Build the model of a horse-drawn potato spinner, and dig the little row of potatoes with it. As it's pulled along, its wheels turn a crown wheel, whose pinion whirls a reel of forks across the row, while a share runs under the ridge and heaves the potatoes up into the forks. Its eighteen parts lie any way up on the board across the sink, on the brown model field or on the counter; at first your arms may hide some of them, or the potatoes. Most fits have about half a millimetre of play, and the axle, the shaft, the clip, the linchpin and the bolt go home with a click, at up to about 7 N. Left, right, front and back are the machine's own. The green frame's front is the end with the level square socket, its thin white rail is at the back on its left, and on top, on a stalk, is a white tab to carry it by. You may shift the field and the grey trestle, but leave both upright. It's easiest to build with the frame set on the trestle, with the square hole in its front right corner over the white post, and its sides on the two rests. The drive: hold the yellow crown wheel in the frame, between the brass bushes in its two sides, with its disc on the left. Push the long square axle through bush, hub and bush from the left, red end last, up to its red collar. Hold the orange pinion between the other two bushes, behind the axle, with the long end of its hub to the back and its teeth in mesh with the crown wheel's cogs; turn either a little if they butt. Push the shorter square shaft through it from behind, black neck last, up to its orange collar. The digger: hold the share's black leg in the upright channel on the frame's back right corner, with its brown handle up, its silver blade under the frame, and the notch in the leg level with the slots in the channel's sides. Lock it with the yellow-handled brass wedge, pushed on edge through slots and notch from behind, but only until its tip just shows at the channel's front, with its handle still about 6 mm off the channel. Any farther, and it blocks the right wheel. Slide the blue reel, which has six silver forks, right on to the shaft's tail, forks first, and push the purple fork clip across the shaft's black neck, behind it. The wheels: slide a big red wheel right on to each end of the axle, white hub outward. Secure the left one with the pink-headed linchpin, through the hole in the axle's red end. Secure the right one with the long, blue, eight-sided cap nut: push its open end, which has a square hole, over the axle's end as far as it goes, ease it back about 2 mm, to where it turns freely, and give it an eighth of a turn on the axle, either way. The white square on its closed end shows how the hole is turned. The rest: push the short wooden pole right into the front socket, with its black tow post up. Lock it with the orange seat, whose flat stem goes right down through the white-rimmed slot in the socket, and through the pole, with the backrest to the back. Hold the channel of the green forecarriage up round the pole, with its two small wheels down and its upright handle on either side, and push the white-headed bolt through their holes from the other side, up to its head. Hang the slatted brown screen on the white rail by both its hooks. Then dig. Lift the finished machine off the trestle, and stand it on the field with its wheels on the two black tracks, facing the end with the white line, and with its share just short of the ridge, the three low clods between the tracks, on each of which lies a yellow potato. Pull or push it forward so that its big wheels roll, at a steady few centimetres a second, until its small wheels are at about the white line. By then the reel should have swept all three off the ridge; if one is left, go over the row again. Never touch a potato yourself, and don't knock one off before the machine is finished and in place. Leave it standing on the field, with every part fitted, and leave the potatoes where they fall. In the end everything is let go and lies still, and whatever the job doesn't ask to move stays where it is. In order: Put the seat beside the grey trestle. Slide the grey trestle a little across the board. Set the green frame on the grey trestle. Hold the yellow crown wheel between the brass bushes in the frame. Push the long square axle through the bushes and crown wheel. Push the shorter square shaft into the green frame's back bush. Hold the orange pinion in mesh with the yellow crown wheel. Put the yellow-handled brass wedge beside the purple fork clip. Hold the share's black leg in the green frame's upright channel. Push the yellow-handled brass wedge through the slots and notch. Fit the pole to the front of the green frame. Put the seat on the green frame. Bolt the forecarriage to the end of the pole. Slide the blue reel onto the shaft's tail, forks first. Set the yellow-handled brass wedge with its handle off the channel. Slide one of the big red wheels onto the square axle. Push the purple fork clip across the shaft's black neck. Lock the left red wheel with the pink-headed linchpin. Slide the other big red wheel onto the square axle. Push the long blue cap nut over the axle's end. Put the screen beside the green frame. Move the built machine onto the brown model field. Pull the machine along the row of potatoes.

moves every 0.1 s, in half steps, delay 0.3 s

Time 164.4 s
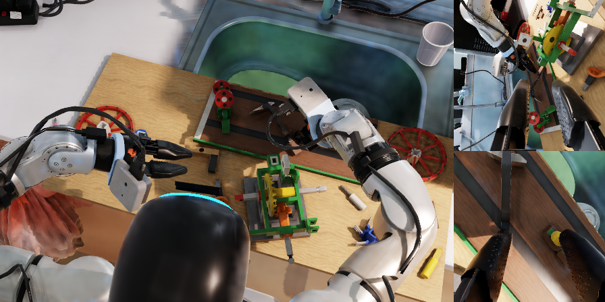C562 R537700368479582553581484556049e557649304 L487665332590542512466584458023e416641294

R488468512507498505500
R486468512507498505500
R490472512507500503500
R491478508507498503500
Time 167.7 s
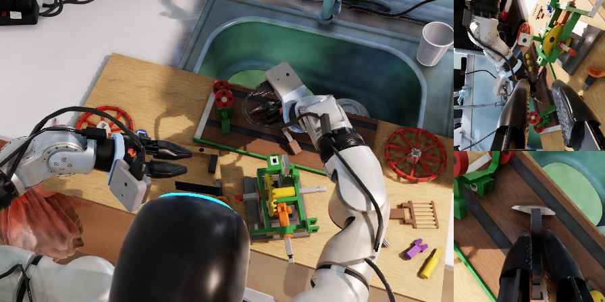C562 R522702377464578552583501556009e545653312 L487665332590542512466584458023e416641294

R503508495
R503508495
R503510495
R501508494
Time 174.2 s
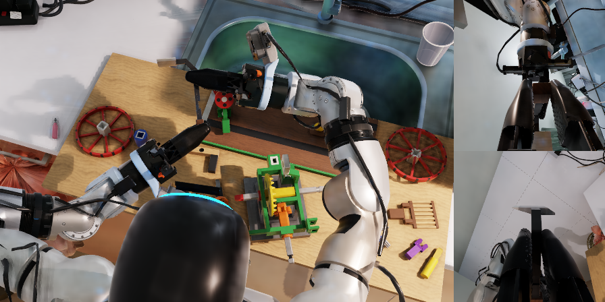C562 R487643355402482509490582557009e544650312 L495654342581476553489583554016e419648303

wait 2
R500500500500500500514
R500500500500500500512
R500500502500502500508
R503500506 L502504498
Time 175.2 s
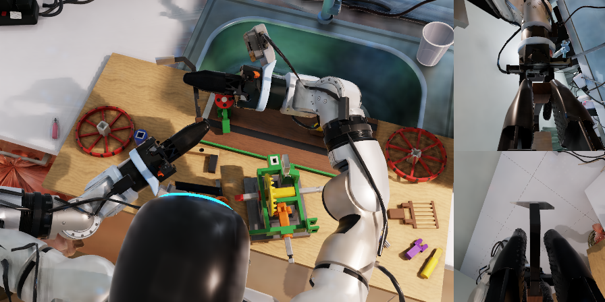C562 R486643355402483508490582556019e544650312 L494653342581475553490583555016e419648303

R538510498
R530512495
R526514496
R524514498
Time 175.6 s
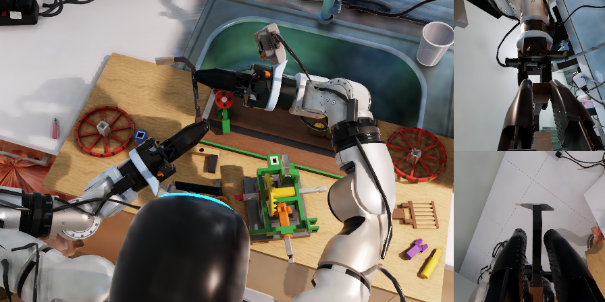C562 R490643355402481510490581557019e546650311 L494654342581475553489583555016e419648303

R518512497e500512500
R518512499e498512500
R518504499
R514502498
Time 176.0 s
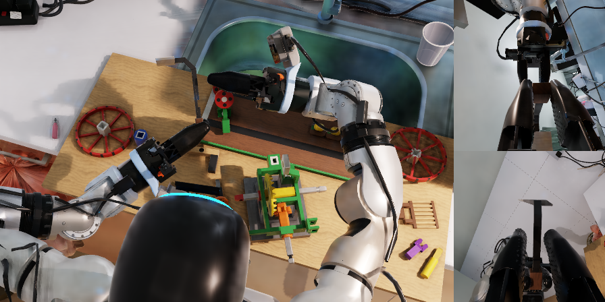C562 R495644354402481509490581557019e548650310 L494654342581475553489583555016e419648303

R506506499 L498500498
R504504499 L495502497
R502504500 L495500497
R500504500
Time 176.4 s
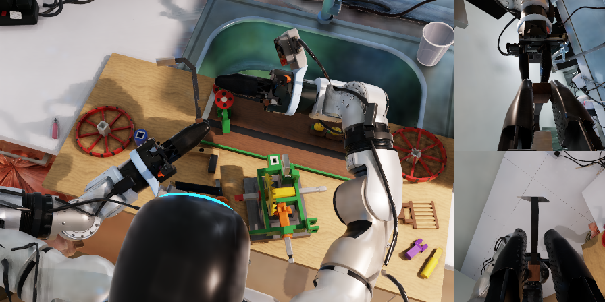C562 R497645354402481509490582557019e548651310 L495654342581475553489583555016e419648303

R500504500
hold
hold
hold
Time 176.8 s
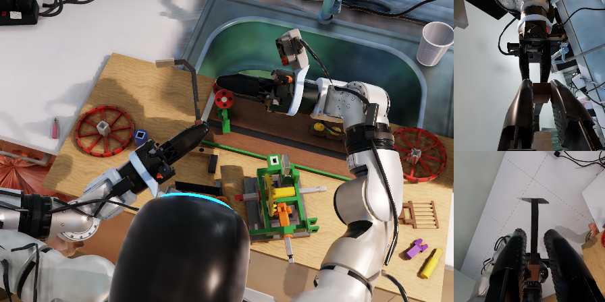C562 R498645354402481510490582557019e548651310 L494654342581475553490583555016e418648302

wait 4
R506500501511502502500
R514498502521506503500
R531500503543514505500
R543496505560520506500
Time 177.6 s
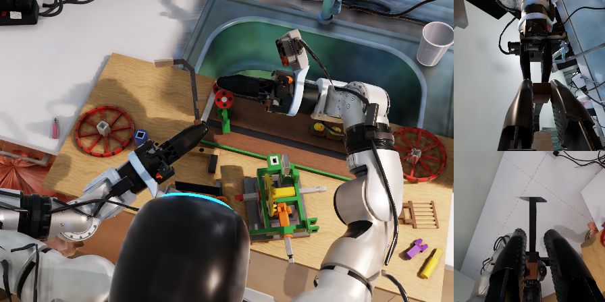C562 R498645354402482509490582557019e548652310 L494654342581475553490583555016e418648302

R553494499573526502500
R556494495577528498500
R561496488579532489500
R561498486579534485500
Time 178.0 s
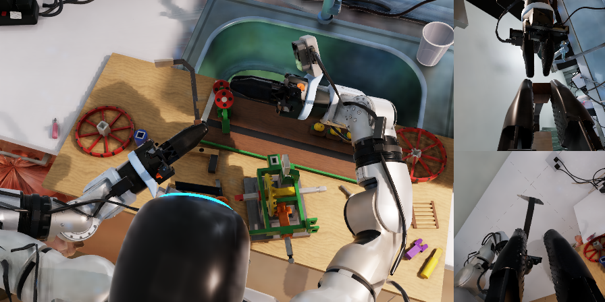C562 R504647355403478513495565575019e553656306 L494654342581475553490583555016e418648302

R564502479575536478530
R563506477572538472530
R565510475567540465517
R565510475565542461500
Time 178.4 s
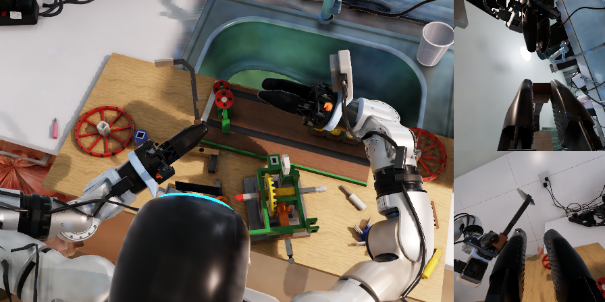C562 R515649353405478522515527595026e560661298 L494654342581475553490583555016e418648302

R562512472560542456500
R562512470557542450500
R558514468554540445500
R555514467549538441500
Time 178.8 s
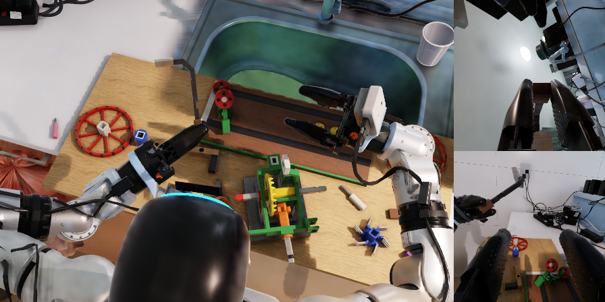C562 R526654349408489538539486591049e567663286 L494654342581475553490583555016e418648302

R551514463545534438500
R548514462542532434500
R544516460537528431500
R538516459533524428500
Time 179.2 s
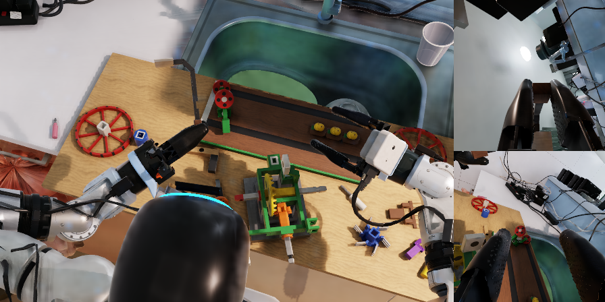C562 R538661344419507558547449572049e572660272 L494654342581475553490583555016e418648302

R532514460528518424500e488422439 L512504500491504497490
R526510463528512421500e485472436 L526506500483510495490
R523502468525504417500 L555510501462520488490
R529512469518504414500 L576510504447526484490
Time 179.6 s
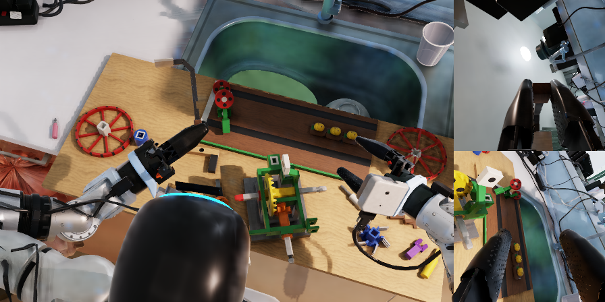C562 R548670335439530574530423556049e572650258 L494654342581475553490583554016e419648303

R536538460502502411500 L590510504436528480490e546532559
R539550455494500412500 L592504505432526479490e552538558
R545558452484496415500 L589492502429524475490
R550566447479494418500e485512472 L585484500429520475490
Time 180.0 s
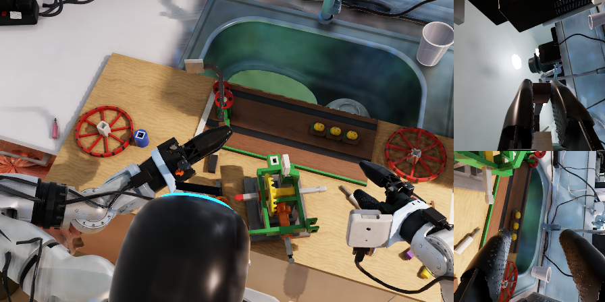C562 R552674328460546579492412547049e569648247 L505656341586481547503594534016e423650309

R561570441469492422500e488508478 L580482495425518478490
R568574434463490425500 L577480489426518480490
R583572426455490426500 L571480486426516480490
R592570420452492429500 L568482483424516482490
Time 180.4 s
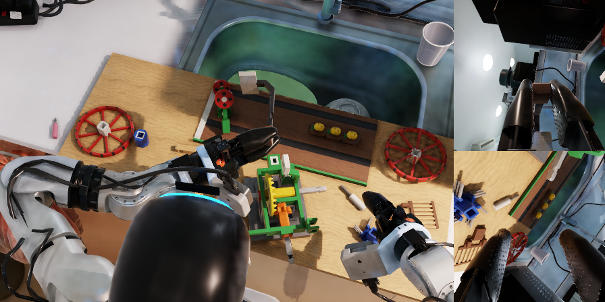C562 R559684319485567573450432553049e567650241 L522657339591488539518598488016e434657319

R601558421453494435500 L564484479422514484490
R603552422453496439500 L559488474421514489490
R568534444468498463500 L554494471421514491490
R533518468481500483500e500504498 L549496468421514491490
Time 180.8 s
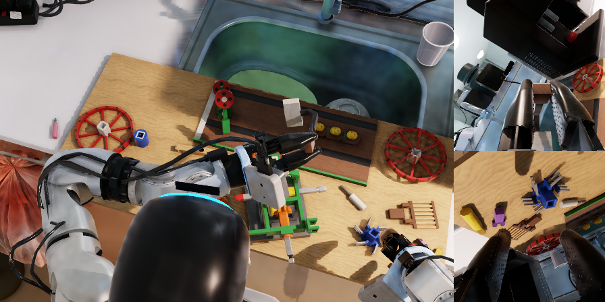C562 R572695308513583554425473561049e566649239 L536655335594495532524579444016e446661324

R513508482491502495500e497506496 L545506466422512495490
R508508485493502497500 L541512465423512498490
R507510483494502499500 L531532465429512510490e548532484
R508508485494502499500 L522546464436512517490e540530481
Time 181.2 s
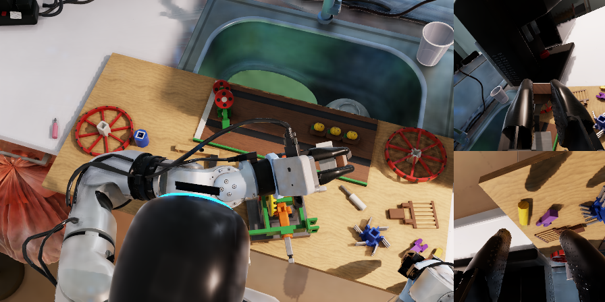C562 R582699301529586542421497561049e566648240 L545655329597502525521548415016e457665325

R504504489 L509556466453510524490
R501502494 L498560466464510528490
L489558467475510531490
L484554466481510530490
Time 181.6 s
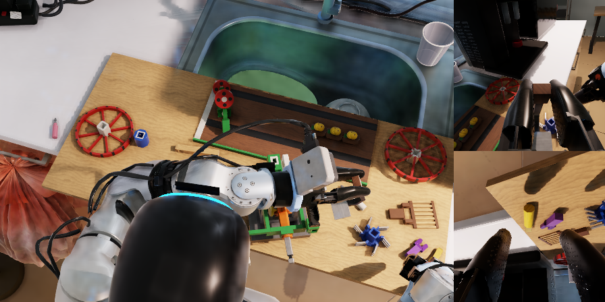C562 R583700300530587540421500562049e566649239 L551662322597518514514505401016e466671322

L480550475490506528490
L477546483498504527490
L477540494504500524490
L476532502509498521490
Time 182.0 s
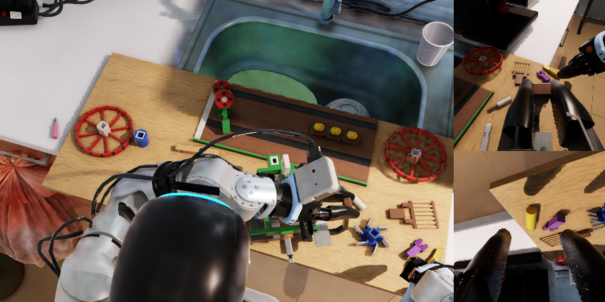C562 R583700299531587539421500562049e566649239 L549673318593537507511494401016e467672321

L488516500506500511490
L495504495
L501498494
L503496491
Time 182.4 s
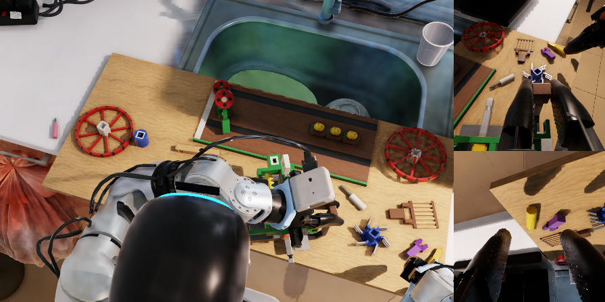C562 R583700299531587539421500562049e566649239 L544680318586549510513498401016e466672322

L503496493
L503496493
L501496494
L501496496
L502496498
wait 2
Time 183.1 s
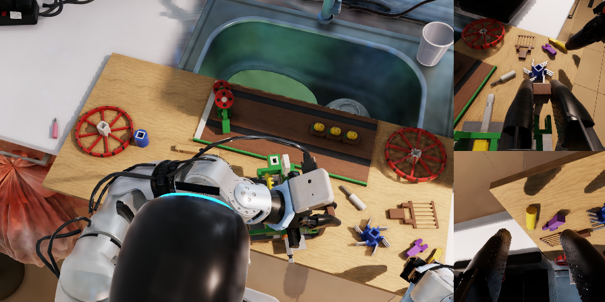C562 R583700299531587539421500562049e566649239 L544681318586550510513499401016e466671322

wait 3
R505504503500502500485
R507510505500502500485
R512522510498502500492
R514530514498504500500
